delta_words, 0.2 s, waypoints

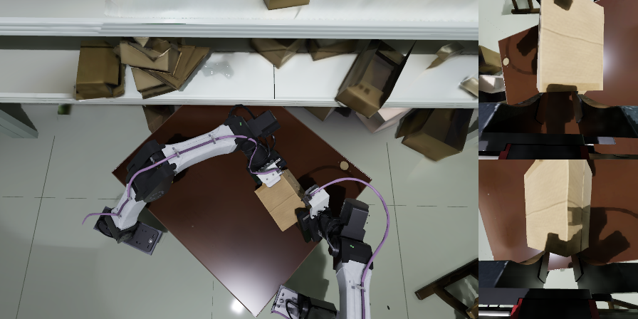R 189 941 102, -48 71 52, 81 14 56, 47. L 100 948 235, 55 62 -56, -80 19 -57, 51. Camera 1039, 0 96 29, 100 0 0

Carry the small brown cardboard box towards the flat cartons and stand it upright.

R right 12 up 16 away 49 tipaway 12 cw 1 tipright 12 open 1 L right 17 up 24 away 34 tipaway 9 cw 2 tipright 16 close 1
